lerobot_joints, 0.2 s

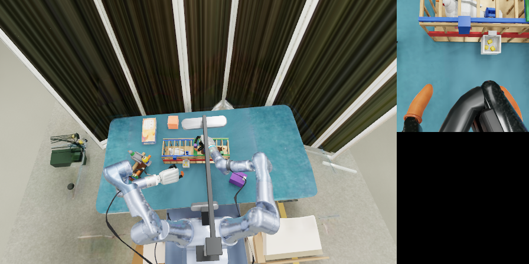R joints 74 -91 28 -83 1 50 -28, 509 28 143, 5 94 -34, 100 -6 -3, 35, tips -38 92 118, -59 121 140, -43 77 79, -57 76 66, -73 78 57. L joints -73 -67 46 -98 99 88 57, 335 169 163, 40 -2 -92, -4 -100 0, 87, tips 19 74 137, 32 153 142, 30 84 80, 44 81 69, 59 84 56. Camera -103 22 1354, 51 -1 -86, -6 -100 -2
{"right_j1.pos": 73.9, "right_j2.pos": -91.4, "right_j3.pos": 28.1, "right_j4.pos": -83.3, "right_j5.pos": 0.9, "right_j6.pos": 50.2, "right_j7.pos": -28.1, "right_grip.pos": 35, "right_thumb_x.pos": -38.0, "right_thumb_y.pos": 91.6, "right_thumb_z.pos": 117.5, "right_index_x.pos": -58.7, "right_index_y.pos": 120.6, "right_index_z.pos": 140.5, "right_middle_x.pos": -42.7, "right_middle_y.pos": 77.1, "right_middle_z.pos": 78.8, "right_ring_x.pos": -56.9, "right_ring_y.pos": 76.3, "right_ring_z.pos": 66.1, "right_little_x.pos": -72.8, "right_little_y.pos": 78.2, "right_little_z.pos": 56.7, "left_j1.pos": -72.5, "left_j2.pos": -67.4, "left_j3.pos": 46.2, "left_j4.pos": -97.8, "left_j5.pos": 99.0, "left_j6.pos": 88.4, "left_j7.pos": 57.0, "left_grip.pos": 86, "left_thumb_x.pos": 18.7, "left_thumb_y.pos": 74.4, "left_thumb_z.pos": 136.6, "left_index_x.pos": 31.7, "left_index_y.pos": 153.4, "left_index_z.pos": 141.7, "left_middle_x.pos": 30.0, "left_middle_y.pos": 83.6, "left_middle_z.pos": 79.8, "left_ring_x.pos": 44.3, "left_ring_y.pos": 81.3, "left_ring_z.pos": 69.1, "left_little_x.pos": 58.6, "left_little_y.pos": 84.1, "left_little_z.pos": 56.2}

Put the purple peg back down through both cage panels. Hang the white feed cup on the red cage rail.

{"right_j1.pos": 73.7, "right_j2.pos": -84.3, "right_j3.pos": 29.1, "right_j4.pos": -90.9, "right_j5.pos": 4.5, "right_j6.pos": 52.1, "right_j7.pos": -29.2, "right_grip.pos": 67, "right_thumb_x.pos": -40.2, "right_thumb_y.pos": 88.1, "right_thumb_z.pos": 121.6, "right_index_x.pos": -59.0, "right_index_y.pos": 127.2, "right_index_z.pos": 141.7, "right_middle_x.pos": -42.7, "right_middle_y.pos": 77.1, "right_middle_z.pos": 78.8, "right_ring_x.pos": -56.9, "right_ring_y.pos": 76.3, "right_ring_z.pos": 66.1, "right_little_x.pos": -72.6, "right_little_y.pos": 78.2, "right_little_z.pos": 56.6, "left_j1.pos": -72.3, "left_j2.pos": -66.6, "left_j3.pos": 46.8, "left_j4.pos": -98.1, "left_j5.pos": 99.8, "left_j6.pos": 88.9, "left_j7.pos": 57.0, "left_grip.pos": 92, "left_thumb_x.pos": 18.6, "left_thumb_y.pos": 75.2, "left_thumb_z.pos": 136.2, "left_index_x.pos": 31.7, "left_index_y.pos": 153.4, "left_index_z.pos": 141.7, "left_middle_x.pos": 30.0, "left_middle_y.pos": 83.6, "left_middle_z.pos": 79.8, "left_ring_x.pos": 44.3, "left_ring_y.pos": 81.3, "left_ring_z.pos": 69.1, "left_little_x.pos": 58.5, "left_little_y.pos": 84.1, "left_little_z.pos": 56.2}
